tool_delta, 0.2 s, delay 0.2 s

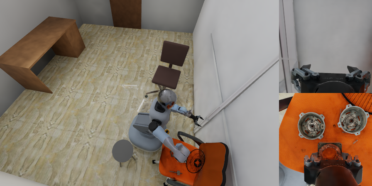R 414 1718 282, -1 100 0, 13 0 -99, 70. L 807 1591 611, 83 23 -50, -51 -1 -86, 103. Camera 1760, 0 83 56, 100 0 0

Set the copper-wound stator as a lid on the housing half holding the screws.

R525484446503502480459
